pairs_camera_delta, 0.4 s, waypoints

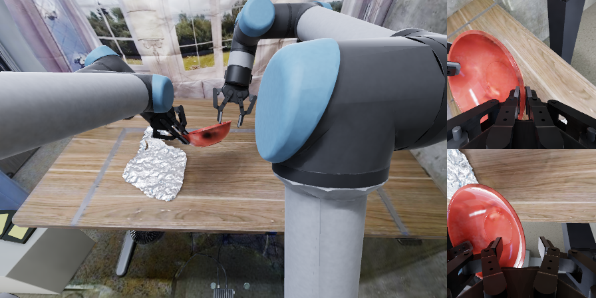R 20 -89 653, -19 97 16, 98 19 0, 50. L -115 -32 627, 65 65 38, -56 76 -34, 7. Camera 658, 0 -68 -73

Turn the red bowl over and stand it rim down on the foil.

R: position x=+8 y=-21 z=-7 rotation rx=+0.0 ry=+0.0 rz=-0.1 grip=+1 | L: position x=-7 y=+0 z=+4 rotation rx=-5.8 ry=-1.2 rz=-1.8 grip=-7
